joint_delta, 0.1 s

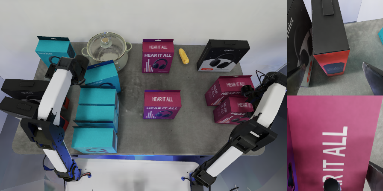R joints -34 120 123 -92 0 57, 329 -524 171, -2 1 -100, -100 3 2, 87. L joints -7 109 108 -89 -48 -91, 370 386 238, 7 73 -67, 99 -11 -2, 87. Camera -9 -2 945, 44 -2 -90, 3 -100 4

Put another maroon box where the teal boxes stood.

R500505505499497499460 L500500500500500500501
